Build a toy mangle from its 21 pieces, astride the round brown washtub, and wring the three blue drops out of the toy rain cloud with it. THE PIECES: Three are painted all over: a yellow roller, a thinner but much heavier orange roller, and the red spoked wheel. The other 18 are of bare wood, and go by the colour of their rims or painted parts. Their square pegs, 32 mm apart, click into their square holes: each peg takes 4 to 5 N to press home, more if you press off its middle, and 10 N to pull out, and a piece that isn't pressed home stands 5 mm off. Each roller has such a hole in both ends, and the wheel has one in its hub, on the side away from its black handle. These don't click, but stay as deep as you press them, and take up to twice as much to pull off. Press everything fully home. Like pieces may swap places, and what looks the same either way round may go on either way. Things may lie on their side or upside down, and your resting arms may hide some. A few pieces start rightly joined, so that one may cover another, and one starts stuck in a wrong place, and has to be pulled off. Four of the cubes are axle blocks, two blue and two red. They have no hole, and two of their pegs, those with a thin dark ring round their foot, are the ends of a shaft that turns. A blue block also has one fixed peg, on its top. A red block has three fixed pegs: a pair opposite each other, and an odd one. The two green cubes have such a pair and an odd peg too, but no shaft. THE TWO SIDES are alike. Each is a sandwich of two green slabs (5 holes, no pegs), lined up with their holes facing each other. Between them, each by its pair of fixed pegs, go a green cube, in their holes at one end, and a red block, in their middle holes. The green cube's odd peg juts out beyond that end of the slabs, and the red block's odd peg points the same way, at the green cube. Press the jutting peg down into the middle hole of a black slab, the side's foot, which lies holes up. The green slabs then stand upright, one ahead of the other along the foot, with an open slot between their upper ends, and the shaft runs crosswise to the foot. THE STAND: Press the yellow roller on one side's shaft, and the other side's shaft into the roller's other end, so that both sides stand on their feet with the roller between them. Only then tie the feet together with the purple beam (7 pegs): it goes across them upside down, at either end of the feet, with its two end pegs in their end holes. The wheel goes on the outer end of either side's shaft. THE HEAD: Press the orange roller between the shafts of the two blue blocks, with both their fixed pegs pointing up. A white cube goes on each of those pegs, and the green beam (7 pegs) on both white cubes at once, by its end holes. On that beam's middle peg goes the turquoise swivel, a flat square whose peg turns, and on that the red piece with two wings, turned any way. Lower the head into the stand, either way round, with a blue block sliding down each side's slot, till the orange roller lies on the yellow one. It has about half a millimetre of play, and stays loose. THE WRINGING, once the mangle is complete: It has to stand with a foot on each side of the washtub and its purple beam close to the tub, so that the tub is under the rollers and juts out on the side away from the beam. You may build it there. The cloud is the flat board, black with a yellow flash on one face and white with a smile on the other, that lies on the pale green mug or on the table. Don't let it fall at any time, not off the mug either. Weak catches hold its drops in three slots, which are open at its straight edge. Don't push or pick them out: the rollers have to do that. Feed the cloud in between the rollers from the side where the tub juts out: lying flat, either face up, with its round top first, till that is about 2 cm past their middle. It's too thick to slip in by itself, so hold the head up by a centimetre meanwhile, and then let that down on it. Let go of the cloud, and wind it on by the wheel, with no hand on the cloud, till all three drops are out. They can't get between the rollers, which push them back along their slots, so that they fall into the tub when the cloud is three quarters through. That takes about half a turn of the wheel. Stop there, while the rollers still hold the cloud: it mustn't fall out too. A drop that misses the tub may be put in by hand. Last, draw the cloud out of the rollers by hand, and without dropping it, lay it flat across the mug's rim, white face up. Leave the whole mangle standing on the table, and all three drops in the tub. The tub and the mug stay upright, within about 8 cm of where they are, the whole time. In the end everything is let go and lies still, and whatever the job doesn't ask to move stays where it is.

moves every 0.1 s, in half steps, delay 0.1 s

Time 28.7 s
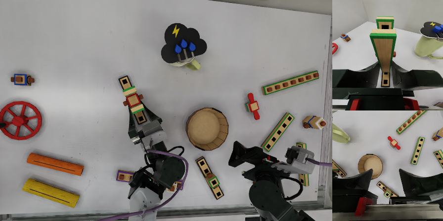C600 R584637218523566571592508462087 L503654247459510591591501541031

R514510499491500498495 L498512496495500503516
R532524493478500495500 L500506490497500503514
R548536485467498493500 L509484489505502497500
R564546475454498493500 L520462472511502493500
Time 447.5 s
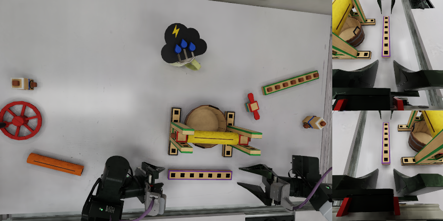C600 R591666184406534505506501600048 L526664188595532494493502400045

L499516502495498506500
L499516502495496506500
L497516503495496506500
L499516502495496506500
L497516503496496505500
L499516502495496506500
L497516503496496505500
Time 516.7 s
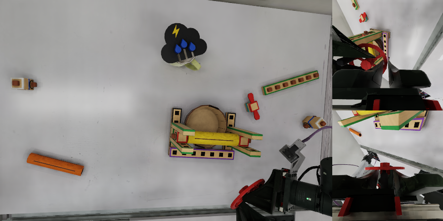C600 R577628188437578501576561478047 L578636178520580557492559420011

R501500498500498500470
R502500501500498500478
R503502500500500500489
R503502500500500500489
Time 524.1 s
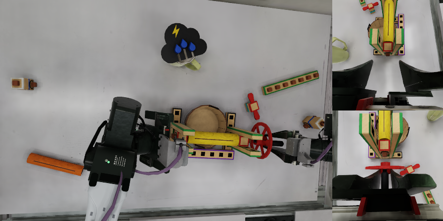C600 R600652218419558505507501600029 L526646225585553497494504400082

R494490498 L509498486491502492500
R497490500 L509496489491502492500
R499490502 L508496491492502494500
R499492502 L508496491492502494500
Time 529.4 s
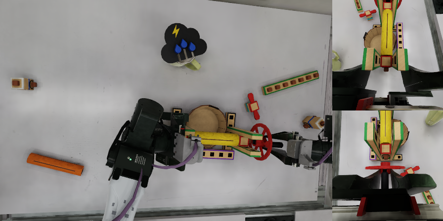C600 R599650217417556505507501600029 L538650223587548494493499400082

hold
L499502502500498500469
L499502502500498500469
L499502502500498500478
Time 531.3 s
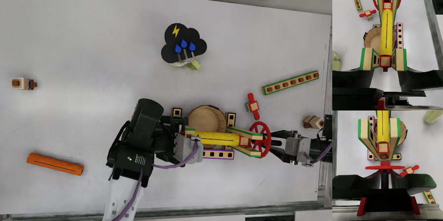C600 R599652219417556508510500600029 L538650223588548494493499400063

R493496486
R493498484
R494498482
R494498482
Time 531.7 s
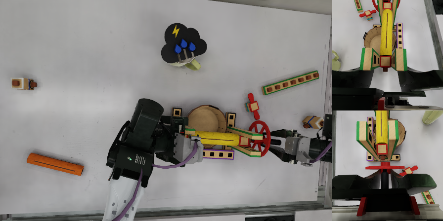C600 R598651220417556509510500599029 L538650223588548494493499400063

R496498483
R496498483
R496498483
R496498483
R496498483
R497498485
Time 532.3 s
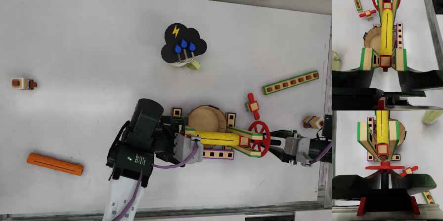C600 R598651219417556509510500599029 L538650223588548494493499400063

R498500490
R499502494
R500504497
R500504497
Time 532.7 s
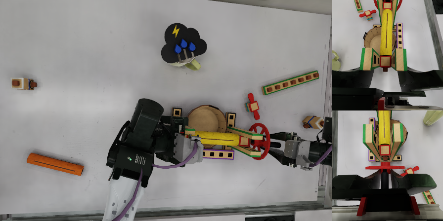C600 R598651218417556509510499599029 L538650223588548494493499400063

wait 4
R498502499
R497502500
hold
hold
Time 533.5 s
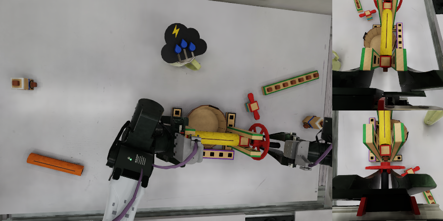C600 R597651217417556508510500600029 L538650223587548494493499400063

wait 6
R500500500
R499500502
R496500502500498500490
R496500502
R494500501
R495500503500496500490
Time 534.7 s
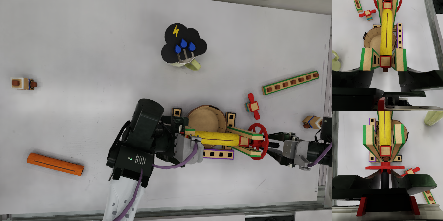C600 R597651217417556508510500600029 L538650223587548494493499400063

R495500503
R495498503
R493496505500498503490
R493496505
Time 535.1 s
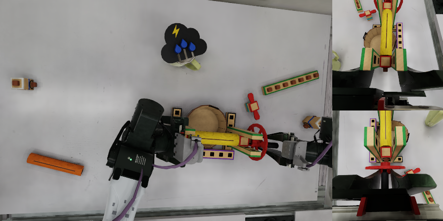C600 R596651217417555507509500600029 L538650223587548494493499400063

R492494504502498504490
R489494504501496506490
R489494504501496506490
R490494502501498506490
R491494505501498506490
R490494502501498506490
R490494502501498506490
R490494502501498506490
R490494502501498506490
R490494502
R490494502
R492494501
R492494501
R493494502
R494496501
R494496501
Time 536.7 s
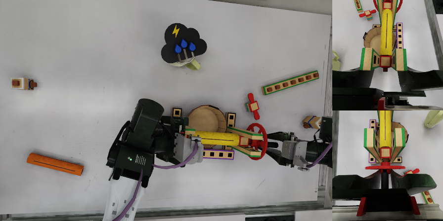C600 R595651218417555508508499600029 L538650223587548494493499400063

R493496502
R493496502
R493496502
R494496501
R494496501
R494496501
R489498501499496504490
R484498500499494504490
R479494501499494507490 L507496498501502496490
R473490501500492510490 L511492496502504494490
R463482498500490516490 L522484492502508488490
R451474496502488523490 L531474487503512484490
R438462493502486530490 L545464480503516477490
R435454494502486535490 L556454473506522471490
R434448492504486539490 L561448470505524468490
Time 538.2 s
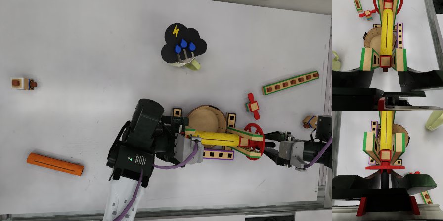C600 R593651217416554506506499600029 L538650223587548494493499400063

R428442490503486544490 L568444465505528465490
R428442490503486544490 L566444466505528465490
R428442490503486544490 L566444466505528465490
R445454494502490535490 L552456475504520473490
R460464495501492527490 L540464483503516477490
R468470497499494523490 L530472488504512483490
R470472499501494521490 L530474488504512483490
R476476501502496517490 L525478492503508487490
R483480502501498514490 L518484494502506488490
R487484503501498511490 L513488497502504491490
R492488504501498508490 L508490499501502493490
R496490505499500507490 L504494501501502496490
R502494504499500504490 L500496503501500496490
R505496504499502502490 L496500505501498498490
R506498505 L496502505
R506498505
R506498505
R506498505
R506498505
R505498504
R503498503
R503498503
R503498503
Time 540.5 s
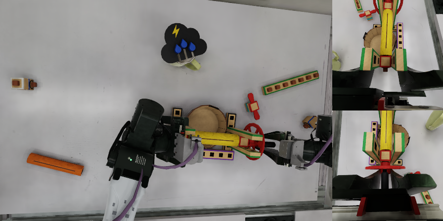C600 R593651218416554505506500600029 L538650223587548494493499400063

R503498503
hold
hold
hold
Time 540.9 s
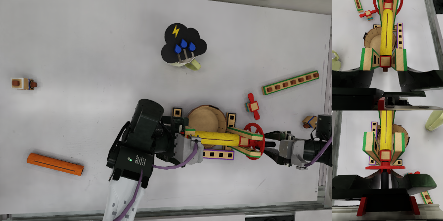C600 R593651218416553505506500600029 L538650223588548494493500400063

R500498500500500500516 L503500500500500500520
R501500498500500500516 L504500498500500500520
R501500498500500500514 L504500498500500500517
R501506498 L508494491
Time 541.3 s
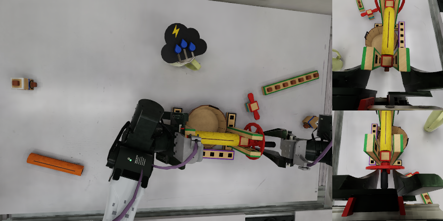C600 R593650218415552506507500600044 L538651225587549496495502400081

R508504496 L497488487493502496500
R514502496 L489482485490502497500
R529492496499498494500 L470472486490504497500
R543488494499498492500 L455462486490504497500
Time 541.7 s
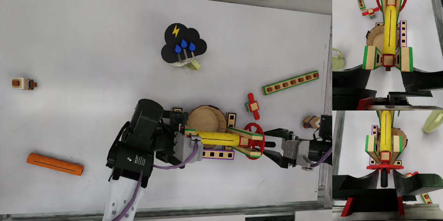C600 R594648218414550506507499600044 L537652225587550498495503400081

R562484491496500489500 L442454486487500500500
R571486483493500486500 L440446482484500500500
R576498474483504473500 L448456465474494507500
R579510467475506461500 L456462453463488514500
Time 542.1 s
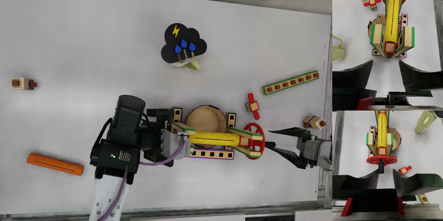C600 R603642220414550510510497599044 L527650226585553499499499400081

R570528462469510449500 L463472444458484520500
R569540460466514441500 L466474444455480523500
R567546462465522438500 L468474445456474526500
R571540467467530437500 L468476445454472527500
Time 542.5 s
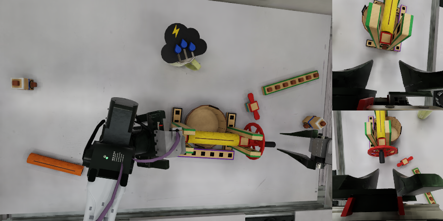C600 R610642218421561509515505599044 L521651221578562496508483402081

R570532475474536437500 L470476445454468527500
R572534481478540435500 L472478443456468529500
R568538486481544438509 L473478442456466529500
R567540488483546439509 L474478440457466530500
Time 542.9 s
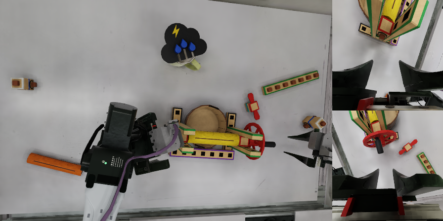C600 R617643216437576512532512594045 L516653217568573495526469408081

R568538493487550443507 L475480438457464530500
R569534497492552444500 L475484436459464531500
R568530502496556445500 L475486436461462532500
R567526506500558446500 L475486433461462532500
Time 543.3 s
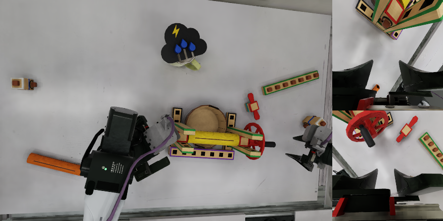C600 R623647215454587516552512585053 L511653212557582495546463419081

R566522508503560448500 L473488432462460534470
R566518510508560449500 L472488433463458532470
R565516515511562452500 L470488432465458533479
R564514516514564455500 L471486435466456535500
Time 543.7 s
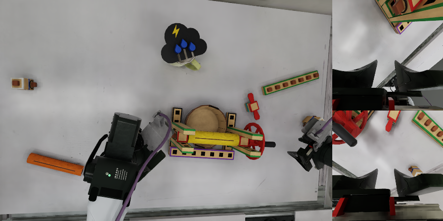C600 R627649215472593523571504570053 L507654208544590494566463434053

R563510518520564457500 L472486436471456536500
R562508519523566459500 L471486438472456537500
R560502521526566462500 L471486438475456537500
R559500525529568462500 L469484441475454537500
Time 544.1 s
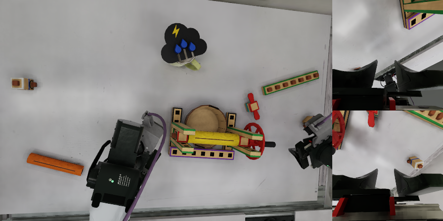C600 R632651216489594531586493551053 L503655203529595493583471453053

R558498524531566466500 L469484443478454536500
R555498522529562467500 L472484446481458533500
R550494521530554470500 L477484450484466529500
R548490521528548472500 L480484452487470525500
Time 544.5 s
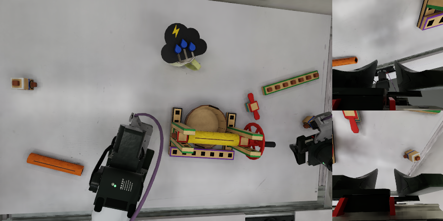C600 R635652217503592538594485529053 L499656199515599493595484472052

R544490518530544473500 L481482456488472524500
R543490517529544474500 L480482458489472522500
R543490514527542476500 L482482459489476520500
R537488515522530477500 L489482463488484511500
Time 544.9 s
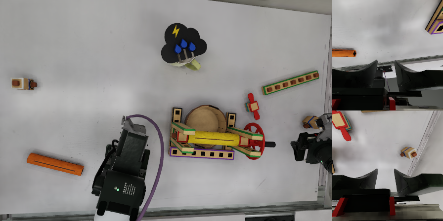C600 R637652218512589544597480514053 L496656197506600493599493484052

R532488511516520477500 L497480466489494504500
R531488510512514479500 L500480469489498501500
R529490506512514479500 L500480469489500501500
R531490507512514479500 L500480469489500501500
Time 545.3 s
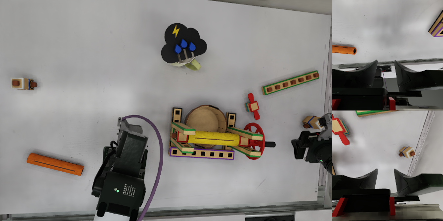C600 R638652219515588545597479509053 L495656197503600494599496489052

R531490507512514479500 L500480469489500501500
R531490507512514479500 L500480469489500501500
R531490507512514479500 L500480469489500501500
R531490507512514479500 L500480472490500500500
R529490506509514479500 L501484477493500499500
R526488506508512481500 L500488487
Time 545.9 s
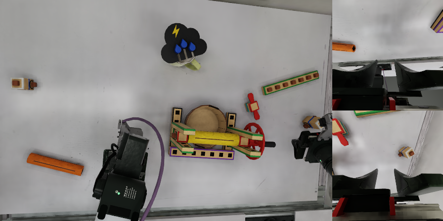C600 R638652219517587546597477507053 L495655194502600491599497488052

R525490505505510484500 L502492491
R524492502504510485500 L501494493
R523494501503508487500 L502494494
R521494499503508487500 L501494496
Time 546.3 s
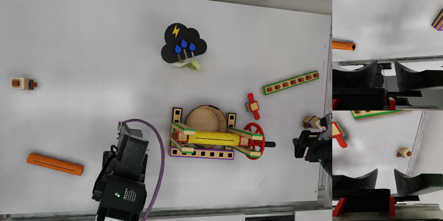C600 R639652220520586548597475506053 L495655193502600490599497488052

R521494499502508488500 L501494496
R520494498502508488500 L501496496
R520496498502508488500 L501496496
R521494499502508488500 L501496496
R521494499502508488500 L501496496
R520494498502508488500 L501496496
R520494498502508488500 L502496494
R520494498502508488500 L503496497
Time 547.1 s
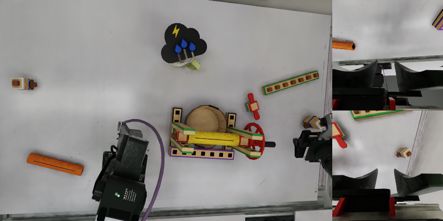C600 R639652220520585548597475505053 L495655193502599490599497488052

R521494499502508488500 L504496498
R521496499502508488500 L503496500
R518496500502506488500 L504496501
R517496498500506490500 L504496501
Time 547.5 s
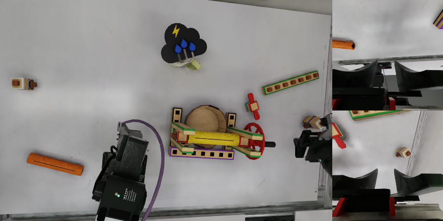C600 R639651220521585548596474504053 L495654193502599489599497488052

R517496498502506491500 L503496503
R514496499502506491500 L503496503
R514496499502506491500 L503496503
R514498499501506493500 L503496503
R514498499499504492500 L503496503
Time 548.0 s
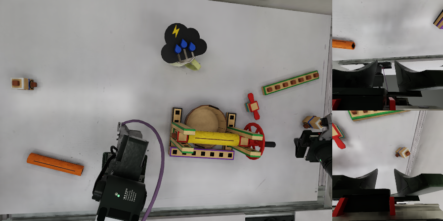C600 R640651220522585549596473504053 L495654192502599489599497488052

R514498499499504492500 L503496503
R514498499499504492500 L505498504
R514498499499504492500 L506498502
R514498499499504492500 L504498501
R513498500501504493500 L503498503
R510498500499504494500
R506500499
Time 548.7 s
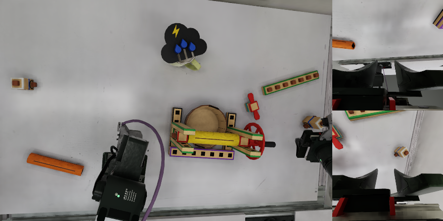C600 R641651220524584548596471503053 L495654192502599489599497488052

hold
hold
hold
R507502504510514498500 L492502494500486510500
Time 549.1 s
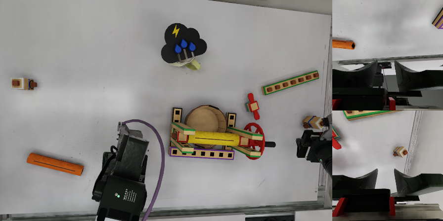C600 R641651220525584548595470502053 L495654193502599489599497488052

R512502507520528498500 L482504488502474523500
R518502510528540497500 L470506483503464534500
R521496512535546498500 L460508480507458542500
R524490517542550499500 L449512477509454546500
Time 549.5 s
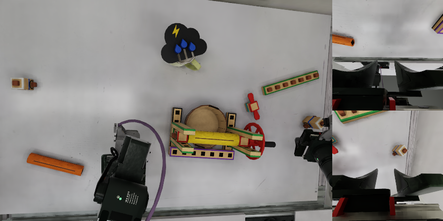C600 R643653219532581549595469490053 L495653192498600491600502499052

R526488519545552498500 L443516474509452549500
R526488519547552500500 L442516479512452549500
R526490519548550501500 L441514483515452551500
R527490517550550502500 L442514486519454549500
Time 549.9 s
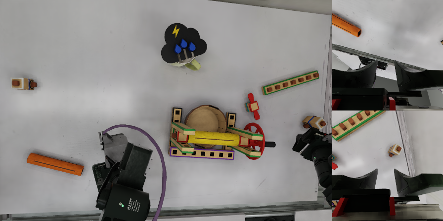C600 R645653220544572554589472464053 L490654190482598494596519520052

R530490517553548502500 L439512486521456551500
R533492517554548503500 L436510489525458549500
R539494516554548503500 L437508492528458548500
R542500519552544503500 L436508496530460548500
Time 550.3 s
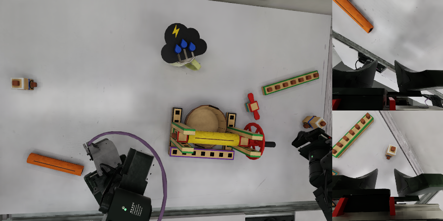C600 R649655221555561556579482441053 L485655189466594497585532542052

R545504521547540502500 L436508499532462547500
R544516525536528501500 L435506501534464546500
R547528525523520501500 L435504504537464546500
R541528523514514499500 L436502509541466544500
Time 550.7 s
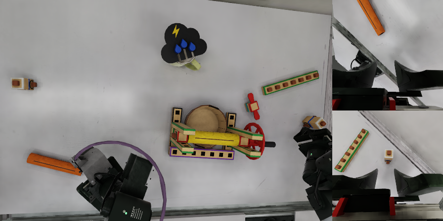C600 R653657223563551558569496428053 L480656189452588502570537561052

R532522521510508498500 L435500514544468544500
R523514516508504499500 L435500516547472544500
R520512511 L435498519550474543500
R516512503 L437498523552476540500
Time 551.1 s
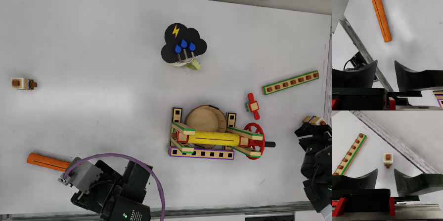C600 R656660226566548558567500425053 L474656189439579508554534577052

R512514502 L436496525555476540500
R508514499 L434494526556478538500
R507516498 L433494528556478538500
R508516496 L429498530558482537500
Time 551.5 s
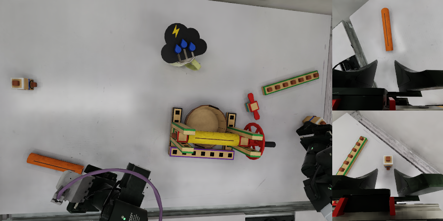C600 R657659227566546559566501425053 L468656191428568516540522589052

R508516496 L428500531556484536500
R508516496 L438498525543488530500
R508516496 L444500524534492525500
R508516496 L451502522523496522500
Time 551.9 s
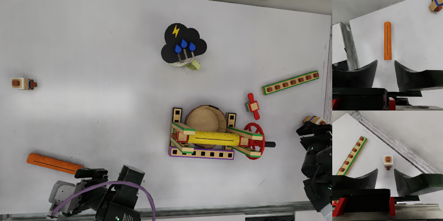C600 R657659227566546559566502425053 L461658194421557523532506595052

R505516497 L452508515516498521500
R501510498 L458504510510498519500
R497504500 L464502509506502518500
L465504505503502518500
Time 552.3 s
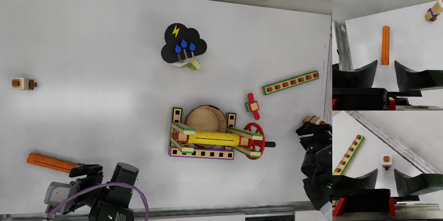C600 R658661227567547558565501424053 L458660196420554525529499596052

L462506502500502518500
L464504499500500518500
L467502499500500518500
L467502499499500520500
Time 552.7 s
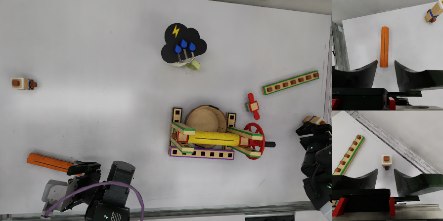C600 R658661227566548558565500424053 L457661197420554526529497596052

L467502496498500519500
L467502493498500519500
L468502492496500517500
L472500490496500517500
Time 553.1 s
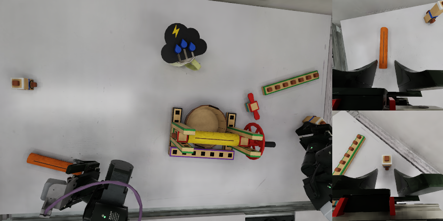C600 R658661227566548558566500425053 L456662198420553527530497595052

L472498490498500519500
L475496490498500519500
L473496488498500519500
L473496488498500519500
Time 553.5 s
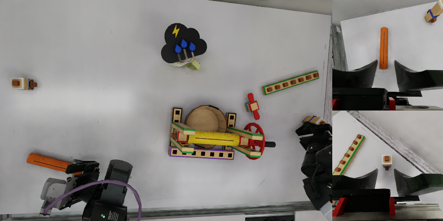C600 R658661227566548558566500425053 L455662198420553527530498595052

L475496490498500519500
L475496490498498519500
L474494491498498519500
L474494491498498519500
L475494493499500517500
L475494493499498517500
L475494493499498517500
L474494491498498519500
L475494493499498517500
L475494493499498517500
L475494493499498517500
L475494493499498517500
L475494493499498517500
L475494493499498517500
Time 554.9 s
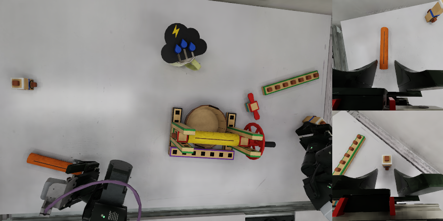C600 R658661227566548558566500425053 L455662198419553527530498595052

L477496494499498517500
L479498494499500514500
L488498495498500509500
L491498498498500506500
